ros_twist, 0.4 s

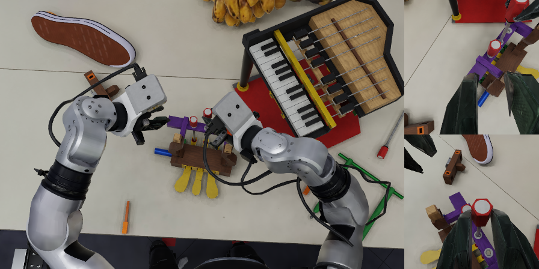R 361 20 208, 58 64 -50, 74 -67 -2, 16. L 360 108 220, 29 -63 -72, -91 -42 0, 23. Camera 87 38 933, 31 0 -95, -2 -100 0

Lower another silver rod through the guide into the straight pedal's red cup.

right_twist: {linear: {x: 0.000, y: 0.001, z: -0.062}, angular: {x: 0.00, y: 0.00, z: 0.00}}
right_gripper: {position: 0.000}
left_twist: {linear: {x: 0.000, y: 0.000, z: 0.000}, angular: {x: 0.00, y: 0.00, z: 0.00}}
left_gripper: {position: 0.023}
